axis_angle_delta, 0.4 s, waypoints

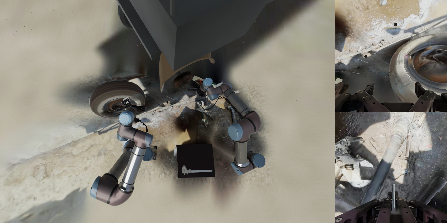R 633 -18 32, 0 0 -100, 77 63 0, 8. L 370 545 416, 49 1 -87, -3 100 -1, 88. Camera 90 299 1480, 22 1 -97, 5 -100 0

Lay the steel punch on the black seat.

right position: -9.7 6.7 5.5; rotation: 0.03 -0.06 1.00 2.4; gripper: 0.0
